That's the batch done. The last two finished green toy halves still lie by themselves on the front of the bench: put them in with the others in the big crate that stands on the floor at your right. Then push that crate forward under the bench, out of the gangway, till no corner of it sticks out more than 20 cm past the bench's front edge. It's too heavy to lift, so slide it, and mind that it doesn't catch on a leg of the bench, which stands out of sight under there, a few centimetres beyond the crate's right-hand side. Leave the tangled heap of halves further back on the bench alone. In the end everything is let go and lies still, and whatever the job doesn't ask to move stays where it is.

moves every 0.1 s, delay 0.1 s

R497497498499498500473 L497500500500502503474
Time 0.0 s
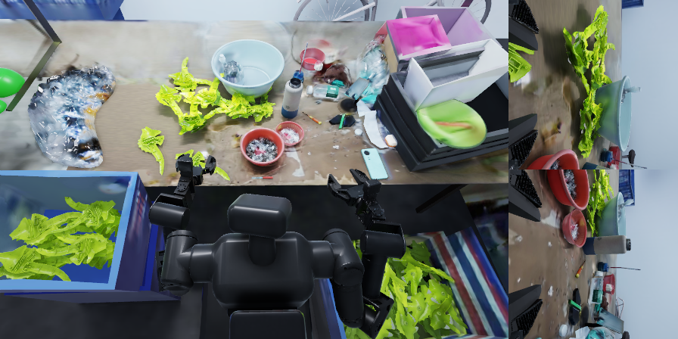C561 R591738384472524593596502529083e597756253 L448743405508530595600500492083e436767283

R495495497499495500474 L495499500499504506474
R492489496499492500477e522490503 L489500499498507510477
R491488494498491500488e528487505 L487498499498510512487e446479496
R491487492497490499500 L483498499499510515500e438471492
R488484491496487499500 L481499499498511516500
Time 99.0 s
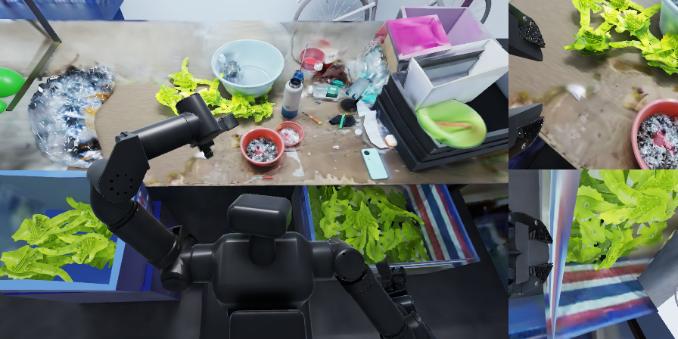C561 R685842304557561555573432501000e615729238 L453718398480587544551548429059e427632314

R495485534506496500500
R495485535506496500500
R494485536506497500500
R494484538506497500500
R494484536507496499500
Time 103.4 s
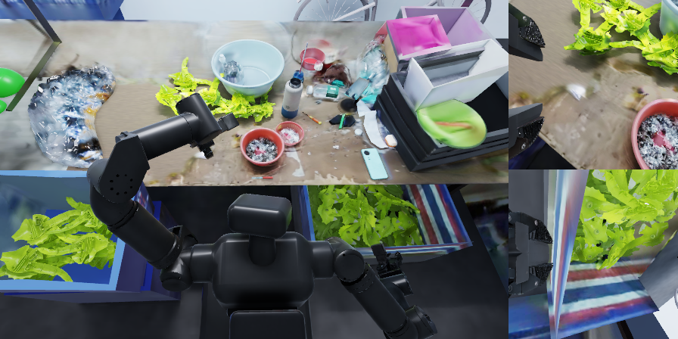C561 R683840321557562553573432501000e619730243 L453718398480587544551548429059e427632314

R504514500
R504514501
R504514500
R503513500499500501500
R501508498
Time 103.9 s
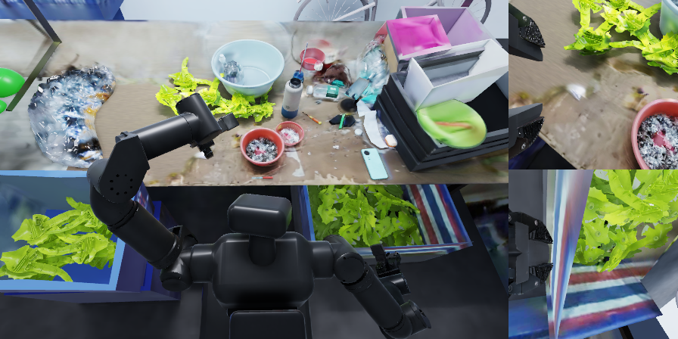C561 R684846322557563553573432501000e618735247 L453718398480587544551548429059e427632314

R502508500
R503511502
R504513503
R504513502
R503514502
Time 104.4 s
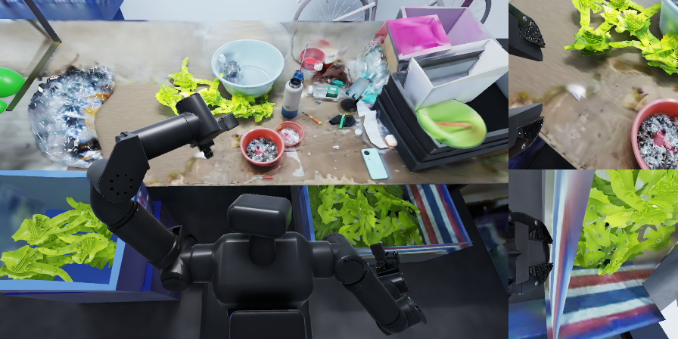C561 R686850324557563553574432502000e617739251 L453718398480587544551548429059e427632314

R503514504499500501500
R503513505
R502508505
R498500508
R497496511502499500500
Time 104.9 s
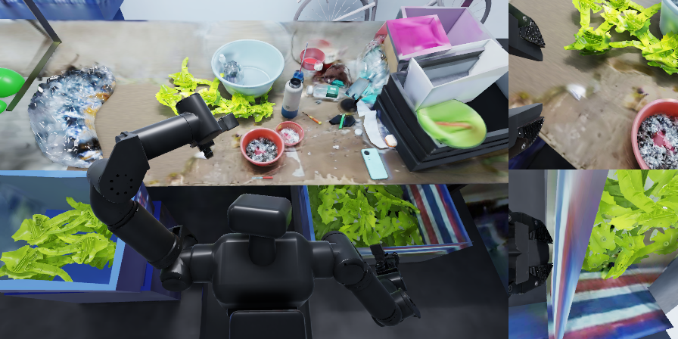C561 R688856324557564551574433503000e616744256 L453718398480587544551548429059e427632314

R497494515503498500500
R497494514503498500500
R497492517503498500500
R497490520504498499500
R497488523505498499500
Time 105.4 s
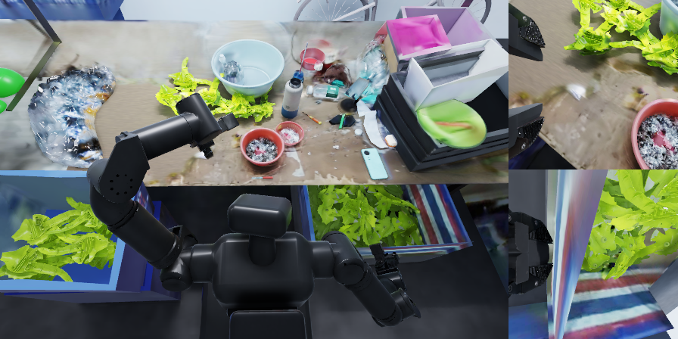C561 R688856324557565551574433503000e617744256 L453718398480587544551548429059e427632314

R497488523505498499500
R497485526505497500500
R497483529506497499500
R497482532507497499500
R497482531507497499500
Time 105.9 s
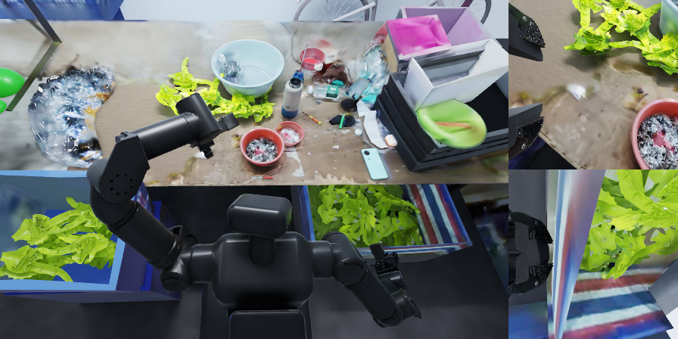C561 R687856324557565551574433503000e617743256 L453718398480587544551548429059e427632314

R496480534508496499500
R496478536508496499500
R497477538509496499500
R497478537508496499500
R497478537508497499500
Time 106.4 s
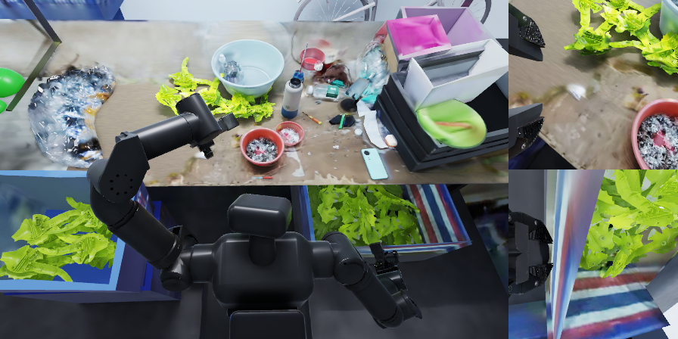C561 R687854326557564553573432503000e617743255 L453718398480587544551548429059e427632314

R497477538508497499500
R497477539508497498500
R497479535508497498500
R497480535507497499500
R497481536507497499500
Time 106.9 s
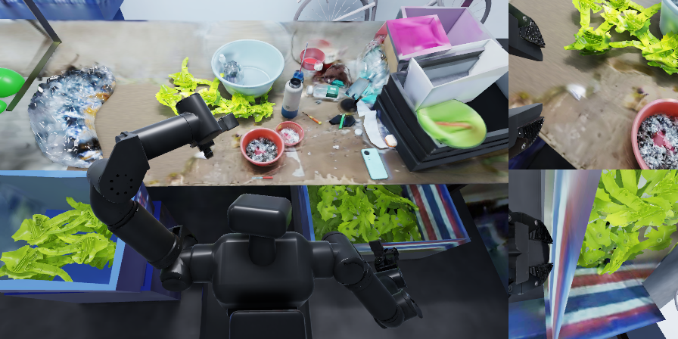C561 R687852329557562554573431502000e617742255 L453718398480587544551548429059e427632314

R497480539507497499500
R496478544507496499500e502502507
R496479542507497500500
R496476559509496499500e503505513
R498480549507496499500
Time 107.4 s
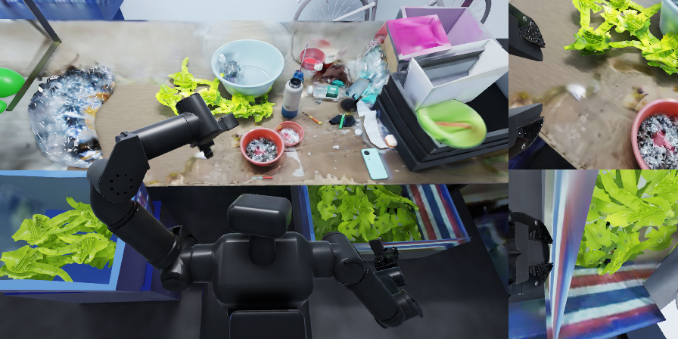C561 R687851329557563553573432502000e618742255 L453718398480587544551548429059e427632314

R497476562509496499500e502507516
R497479552508496499500
R496475566510496499500e501508517
R500500500500500500500
R500500500500500500500
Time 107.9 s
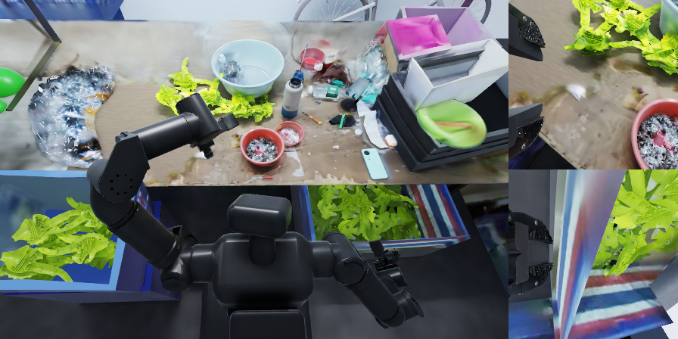C561 R687853328557564551573432503000e618742255 L453718398480587544551548429059e427632314

R501500496
R501505485
R500502495
R500501497
R500501497
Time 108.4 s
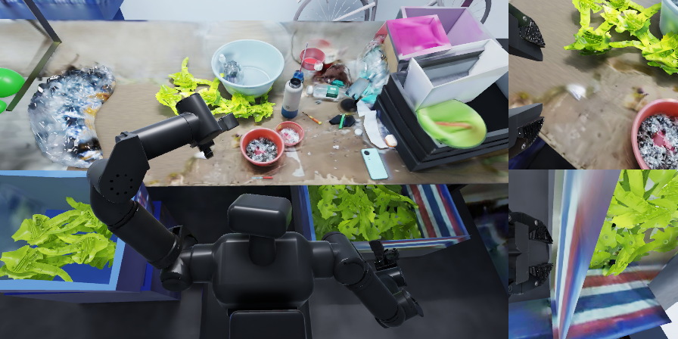C561 R687852328557563552573432503000e618742255 L453718398480587544551548429059e427632314

R496501498
R493501500
R492502501500500501500
R491502500
R491503500
R490504501500500501500
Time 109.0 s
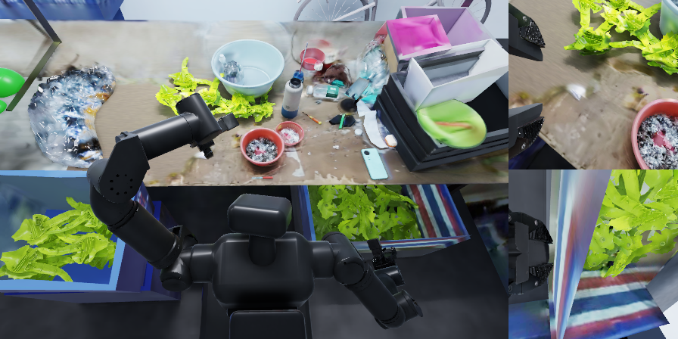C561 R684852330557564552573432503000e618742255 L453718398480587544551548429059e427632314

R491504501
R491502501
R495502504
R498502506
R500499506501499500500
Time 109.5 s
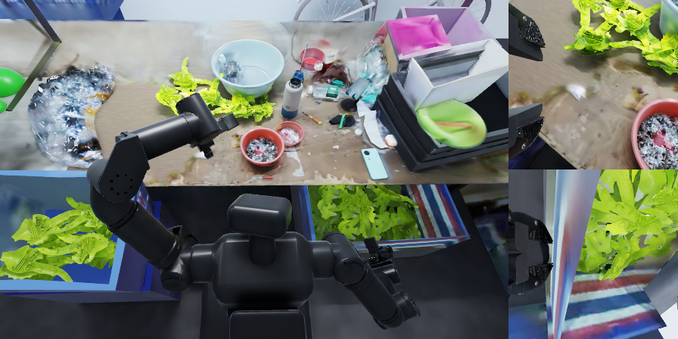C561 R681853331556564552574433503000e617742255 L453718398480587544551548429059e427632314

R499496508
R499493511502499500500
R499491514503499499500
R499489517504498499500
R499489517504498499500
